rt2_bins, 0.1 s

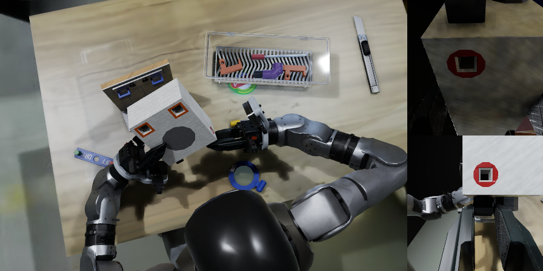R 199 -51 144, 31 94 12, 80 -19 -57, 15. L 254 32 166, 16 -86 49, 80 -18 -57, 60. Camera 100 19 931, 15 -8 -99, -46 -89 0

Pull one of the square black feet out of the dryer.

0 126 127 126 128 128 128 255 128 128 128 128 128 128 197
